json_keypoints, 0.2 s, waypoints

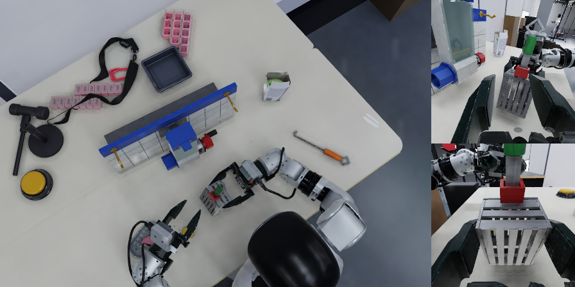R 223 -5 90, 5 100 4, 100 -5 0, 60. L 229 77 143, 32 -95 -1, -94 -32 13, 38. Camera 80 115 1139, 23 -17 -96, -59 -81 0
{"right": {"points": [216.4, -124.4, 84.8, 182.8, -2.6, 89.7, 262.8, -6.8, 89.9]}, "left": {"points": [190.5, 190.5, 144.7, 201.1, 67.5, 147.2, 256.0, 86.0, 139.8]}}

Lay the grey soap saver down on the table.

{"right": {"points": [218.1, -124.8, 84.4, 203.2, -4.2, 89.4, 242.8, -5.8, 89.8]}, "left": {"points": [232.1, 154.0, 154.5, 197.7, 35.2, 157.9, 257.9, 33.0, 158.1]}}
